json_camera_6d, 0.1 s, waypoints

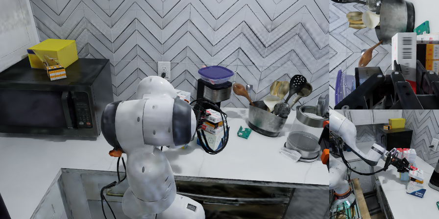R 204 37 1194, 84 -4 54, -18 92 34, 25. Camera 835, 1 -86 -51
{"arm": {"position": [0.204, 0.037, 1.194], "rotation": [0.513, 0.378, -0.770, -0.178, 0.925, 0.336], "gripper": 0.025}}

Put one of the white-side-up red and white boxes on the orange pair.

{"arm": {"position": [0.199, 0.006, 1.167], "rotation": [0.525, 0.380, -0.762, -0.173, 0.924, 0.341], "gripper": 0.000}}
